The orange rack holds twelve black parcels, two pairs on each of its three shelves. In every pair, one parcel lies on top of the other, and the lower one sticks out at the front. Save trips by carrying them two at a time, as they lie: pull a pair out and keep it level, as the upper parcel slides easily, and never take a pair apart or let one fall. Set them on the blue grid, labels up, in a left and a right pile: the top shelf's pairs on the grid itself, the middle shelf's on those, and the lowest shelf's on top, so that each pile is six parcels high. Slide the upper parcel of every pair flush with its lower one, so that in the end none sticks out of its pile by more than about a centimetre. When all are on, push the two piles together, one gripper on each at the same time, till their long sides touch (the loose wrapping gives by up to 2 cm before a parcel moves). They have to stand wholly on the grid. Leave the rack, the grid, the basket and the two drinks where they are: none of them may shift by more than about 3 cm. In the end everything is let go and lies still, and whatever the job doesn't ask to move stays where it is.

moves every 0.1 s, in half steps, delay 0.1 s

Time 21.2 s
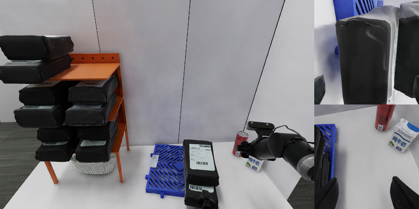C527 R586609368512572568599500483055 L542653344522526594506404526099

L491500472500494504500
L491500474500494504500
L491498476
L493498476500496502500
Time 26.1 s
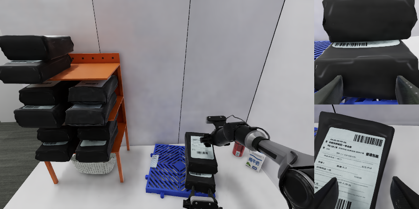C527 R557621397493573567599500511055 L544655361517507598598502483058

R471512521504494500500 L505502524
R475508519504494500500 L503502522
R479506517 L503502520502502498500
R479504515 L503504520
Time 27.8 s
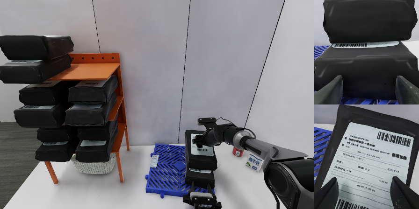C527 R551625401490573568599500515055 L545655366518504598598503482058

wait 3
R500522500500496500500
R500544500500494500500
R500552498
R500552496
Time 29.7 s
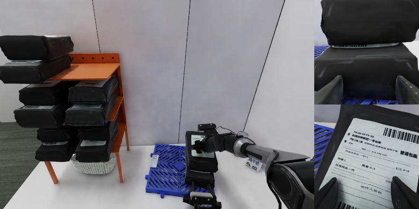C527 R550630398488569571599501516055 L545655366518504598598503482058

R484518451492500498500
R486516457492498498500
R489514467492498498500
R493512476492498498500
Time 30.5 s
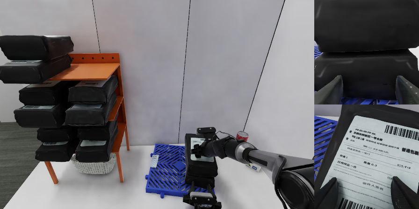C527 R548630393488570571599501516055 L545655366518504598598503482058

R497494486494500498500
R497490488
R496484490
R496478492
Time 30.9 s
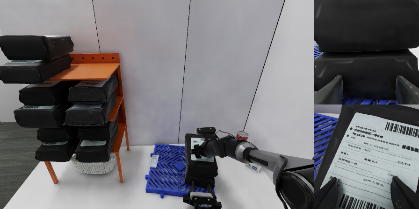C527 R548630391489571569599500516055 L545655366518504598598503482058

R496452492
R494426496
R494430498
R492448500
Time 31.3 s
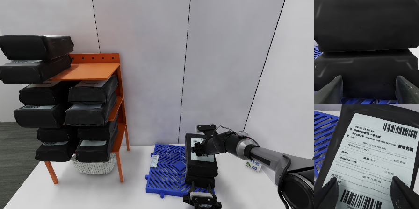C527 R548626391490574567599499515055 L545655366518504598598503482058

R494470498
R494478500
R494476500
R494476500
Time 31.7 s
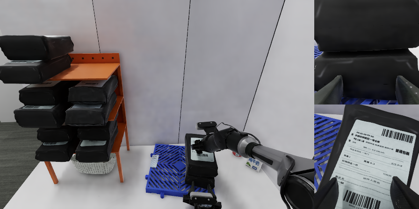C527 R548623390490574567599499515055 L545655366518504598598503482058

R494478500
R496486500
R498494500
hold
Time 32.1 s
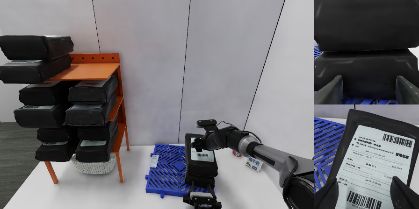C527 R547620390489572568599500516055 L545655366518504598598503482058

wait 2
R521490489500502500500 L497498480496500500500
R539478476502506500500 L494494460492500502500
R560478461500510500500 L476480465490498498532
R574486453498512500500 L467460472492498492532
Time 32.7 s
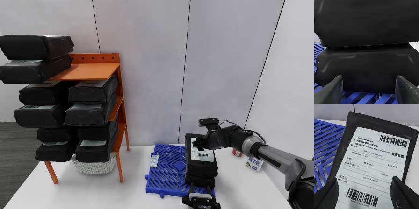C527 R551616388490571570599500514055 L544656364518508598598504481071

R576492451496512498500 L459448484495496486519
R572494451496514498500 L446440492495496484500
R570494451496514500500 L436436495495498482500
R568494453496514500500 L430430497495498480500
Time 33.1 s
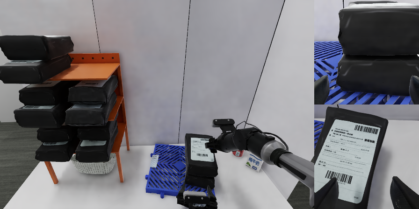C527 R561613381495571570600500508055 L538650361518511598598497482089

R548500466496510500500 L452446498497498486500
R527506481496506500500 L450448498497498486500
R512510491 L444446495497500484500
R508510494 L436440493495502480500
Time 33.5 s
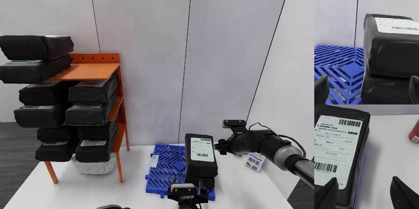C527 R567611376498571570600500503055 L528641362517512598598488484089

R508510496 L454452494497502484500
R508510496 L452452494497500484500
R506510496 L444450493497500484500
R504506498 L434442491495502482500
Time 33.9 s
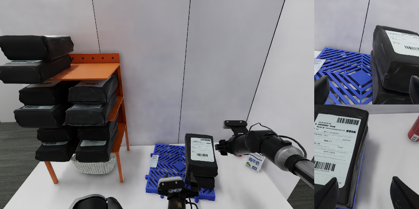C527 R568612376498572569600500503055 L520633361518513597596479485089

L452454494497502486500
L450454494497502484500
L444452493497500482500
L434444491495502480500
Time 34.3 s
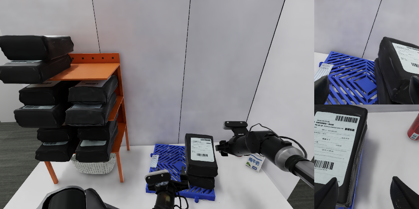C527 R569613376498572569600500502055 L510625361520514597594468485089

L450456494497500484500
L450456492497502484500
L442454491497502482500
L434446491497502480500
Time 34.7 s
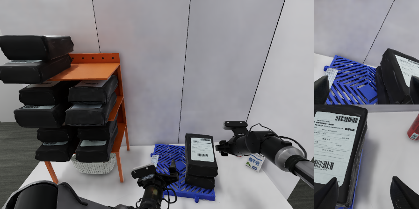C527 R569613376498572569600500502055 L502618360521514597590459486089

L450458492499500486500
L450460492497500484500
L442456491495502482500
L432448489495502480500
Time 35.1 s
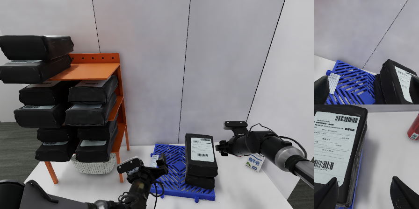C527 R569613376498572569600500502055 L492609359523513596585448487089

L448460492497502484500
L450462492497502484500
L444460489497502482500
L435450487497502480500
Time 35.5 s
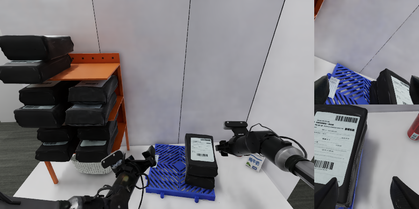C527 R569613376498572569600500502055 L484602359524513596579440489089

L450464492497502484500
L450464490497502484500
L444460489497502482500
L435452487497502478500
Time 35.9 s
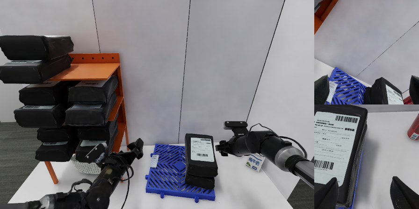C527 R569613376498572569600500502055 L475595358525512596572431490089

L450466490497500484500
L453466488497502486500
L447462488497502484500
L435456487495500480500
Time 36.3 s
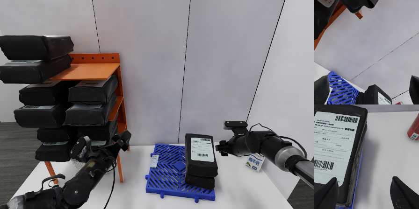C527 R569613376498572569600500502055 L465586357526510596563423491089

L450470490497500484500
L453468488497500484500
L445462487497498480500
L437450485497498478500
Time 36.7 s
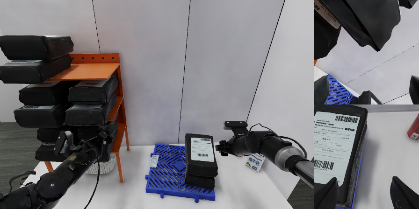C527 R569613376498572569600500502055 L456580356526509596555417493089

L455460488499500482500
L455458488499500482500
L449454488497498480500
L439444485499498478500
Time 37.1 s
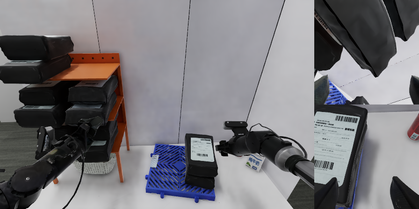C527 R569613376498572569600500502055 L447574355525508596547412495089

L457454486499500482500
L459456484499500482500
L453452484499498482500
L441442481499496478500
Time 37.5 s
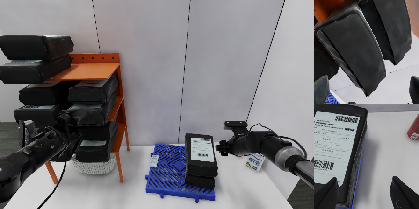C527 R569613376498572569600500502055 L438567354523506597538408497089

L459456484499498484500
L461456482501498488500
L455452482501496486500
L443442479501494482500
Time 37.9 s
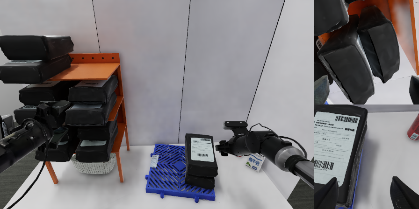C527 R569613376498572569600500502055 L428560353520506598529404500089

L463452482501496484500
L465452482501498484500
L459450482501496482500
L445444481501494480500
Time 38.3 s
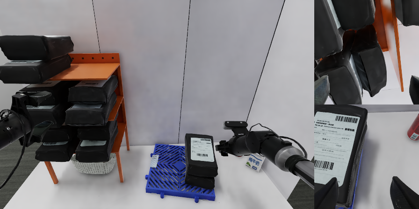C527 R569613376498572569600500502055 L418550350514505599521402501089

L464458488501498484500
L465458486501500484500
L455456488501498482500
L447452488501496480500
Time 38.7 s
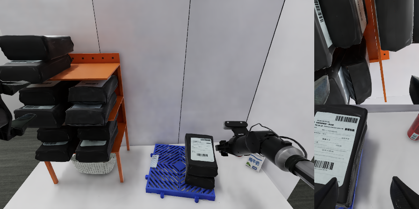C527 R569613376498572569600500502055 L411543347511503599514401502089

L462460490503500484500
L470466493503502486500
L474470493503502488500
L476472493503502488500
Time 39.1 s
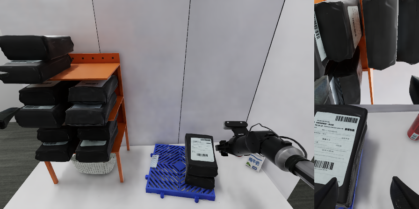C527 R569613376498572569600500502055 L403537345508503600507400502089

L478476495502502490500
L484478495502502492500
L488482497502502494500
L490482498504502494500
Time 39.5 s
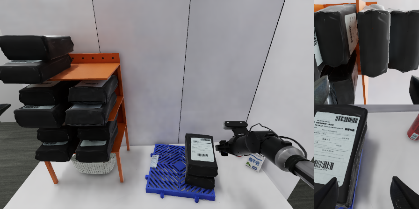C527 R569613376498572569600500502055 L399534343506503600503400503089

L490484500504502494500
L488484499504502494500
L490484500504502494500
L494488500504502494500
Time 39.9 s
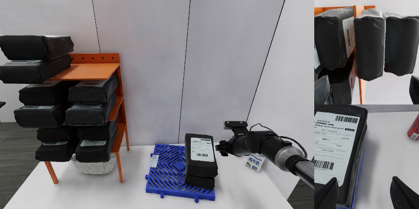C527 R569613376498572569600500502055 L397532343505502600501400502089

L500490500504504496500
L502492502
L502494502
L502494502
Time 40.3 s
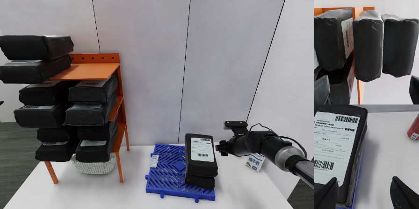C527 R569613376498572569600500502055 L396531342505502600500400502089

L502494502
L502496502
hold
hold
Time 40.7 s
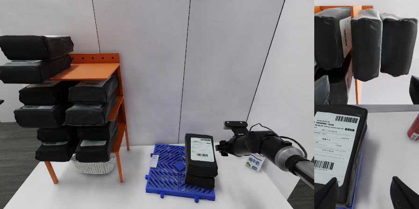C527 R569613376498572569600500502055 L396530343507500600499400501089

hold
hold
hold
L495500522498502498500
L488498542498506498500
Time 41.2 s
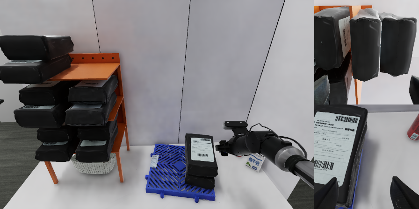C527 R569613376498572569600500502055 L396530343507500600500400500089

L485498563500506498500
L482502577500506500500
L486506583500504502500
L494506582500504504500
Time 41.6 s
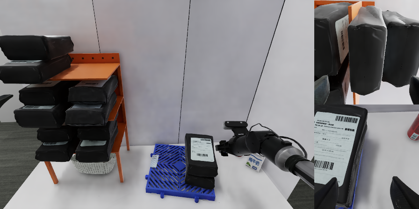C527 R569613376498572569600500502055 L393531356514501599496400501089

L501502570
L501498562
L500498538
L499496528
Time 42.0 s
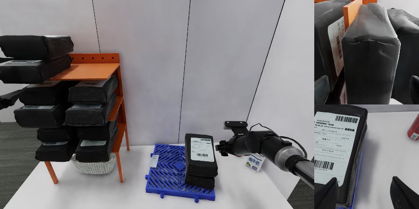C527 R569613376498572569600500502055 L394532367516501599498400502089

L499496522
L499496518
L497498512
L498498506500496500490
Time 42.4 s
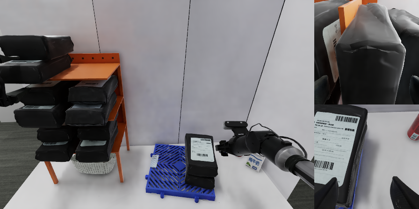C527 R569613376498572569600500502055 L394532370516501599498400502089

L498498504500496500490
L498498502500496500495
hold
hold
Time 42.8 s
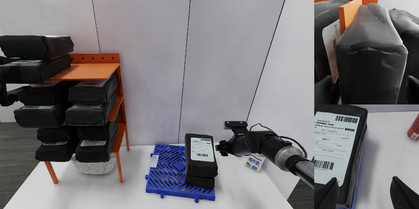C527 R569613376498572569600500502055 L394532370516501599498400502080

hold
L498498500500498502460
L500496498500498502460
L502498498500500502460
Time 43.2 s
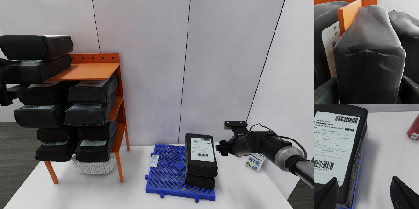C527 R569613376498572569600500502055 L394531370514501599498400501058

L502504500498502500460
L502504500498502500460
L502504500498502500460
L502488496
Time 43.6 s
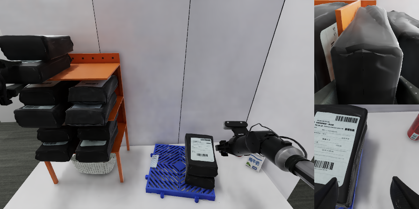C527 R569613376498572569600500502055 L394531370514501599498400501057

L500472494500500500490
L500466494
L500460492
L500464490506500500490
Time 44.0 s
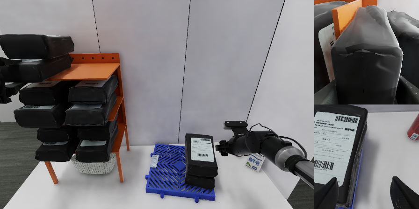C527 R569613376498572569600500502055 L394530371515505599498400505057

L500468490508500500490
L500470490510498500490
L500470492510498500490
L498470492510498500490
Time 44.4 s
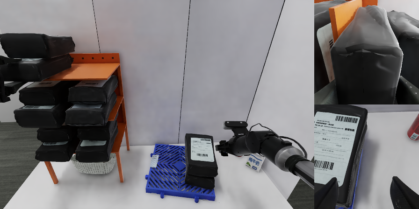C527 R569613376498572569600500502055 L394530370516505599499400506057

L500472492510498500490
L500474494508498500490
L500478494506498500490
L498482496506498500490
L498490498
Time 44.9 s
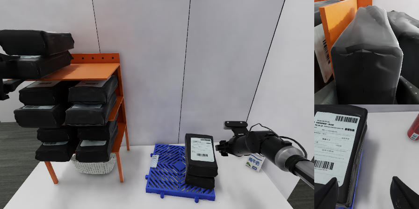C527 R569613376498572569600500502055 L394527370516503599499400503057

L498496498
hold
hold
hold
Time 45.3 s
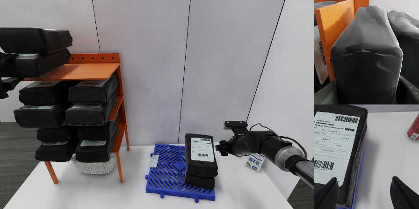C527 R569613376498572569600500502055 L394526370515501599499400501057

hold
L499502482
L496502464
L518498463498502500490
L543494472498508500490
L571492477498512500490
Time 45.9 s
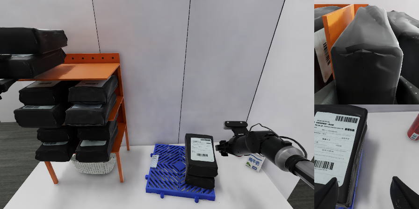C527 R569613376498572569600500502055 L393526365513500599498400501057

L587496478496516500490
L571500483494512500490
L569500483494512500490
L573500481494512500490
